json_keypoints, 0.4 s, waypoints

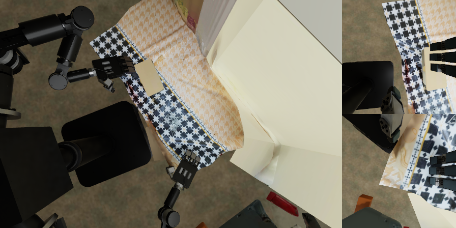R 457 -302 47, -34 -22 -91, -94 9 33, 114, tips -112 -42 144, -159 -170 125, -135 -193 127, -108 -212 122. L 323 285 162, -37 -9 -92, 71 62 -34, 114, tips -113 42 144, -161 173 125, -135 195 125, -108 213 118. Camera 519 -35 1200, 2 4 -100, 93 -37 0
{"right": {"points": [498.8, -275.5, 156.4, 520.4, -308.1, 24.7, 394.6, -296.1, 69.3], "thumb": [-111.6, -41.8, 143.7], "index": [-159.1, -169.9, 125.4], "middle": [-134.6, -193.0, 126.6], "ring": [-107.8, -211.9, 121.8]}, "left": {"points": [367.1, 296.2, 272.8, 370.1, 326.5, 138.8, 275.2, 243.9, 185.0], "thumb": [-113.0, 41.6, 143.8], "index": [-160.8, 173.4, 125.1], "middle": [-135.1, 194.8, 125.0], "ring": [-107.8, 212.8, 118.1]}}

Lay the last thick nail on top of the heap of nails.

{"right": {"points": [504.3, -278.6, 167.6, 526.5, -312.4, 36.2, 400.5, -303.7, 81.0], "thumb": [-112.2, -42.1, 143.5], "index": [-159.1, -170.0, 126.5], "middle": [-134.3, -192.8, 127.9], "ring": [-107.5, -211.5, 122.0]}, "left": {"points": [367.5, 294.4, 273.7, 370.4, 324.3, 139.6, 275.7, 241.7, 186.0], "thumb": [-112.0, 42.5, 143.6], "index": [-160.7, 173.2, 125.3], "middle": [-134.9, 194.5, 125.0], "ring": [-107.8, 212.8, 117.4]}}
